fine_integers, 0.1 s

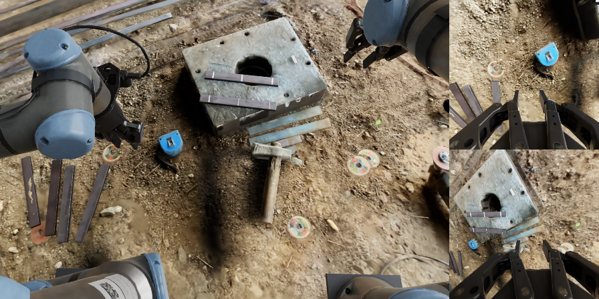R 527 -284 186, 3 26 -97, -11 -96 -26, 44. L 362 248 72, -7 -8 -99, -12 -99 9, 40. Camera 74 0 748, 38 2 -93, 2 -100 -1
52658,-28377,18566,-28754,1657,-210,4398,36184,24758,7231,30456,-1834,-986,3986

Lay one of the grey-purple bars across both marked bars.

52658,-28377,18566,-28738,1628,-239,4440,30680,30455,7286,30926,-1934,-1121,3838
